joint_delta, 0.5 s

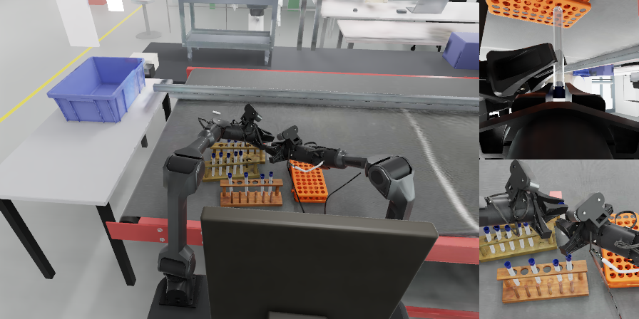R joints 28 98 -65 -51 -18 44, 428 -6 199, 68 66 -31, -69 72 1, 11. L joints -15 108 -91 -71 50 89, 435 4 243, 34 -86 -39, 93 36 1, 14. Camera -548 135 927, 78 -2 -63, -2 -100 0

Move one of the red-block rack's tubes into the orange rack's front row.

R500499499500501499492 L498498504498497502522
